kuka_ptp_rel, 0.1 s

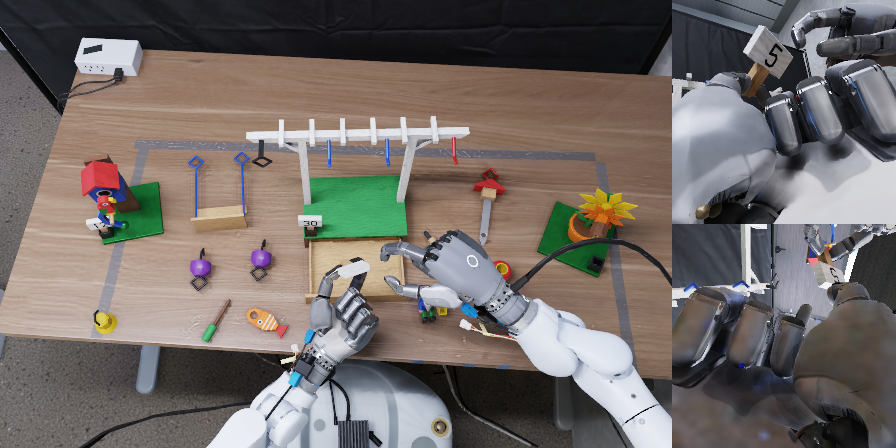R joints -72 -56 -12 -113 -34 40 -24, 373 -37 263, 16 86 -49, -74 -22 -64, 26, tips -46 -148 234, -42 -179 234, -20 -146 137, 1 -146 132, 19 -154 122. L joints 74 29 40 -100 -111 5 -40, 394 30 213, 51 4 86, 40 -90 -20, 9, tips -29 160 228, -30 178 230, -8 146 136, 12 148 131, 31 153 121. Camera 26 25 1133, 43 2 -90, 5 -100 0

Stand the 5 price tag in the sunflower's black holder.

R: PTP_REL {A1 1.32, A2 1.24, A3 -1.19, A4 0.96, A5 -2.08, A6 0.54, A7 -0.83}
R: GRIP(27.3)
L: GRIP(0.0)
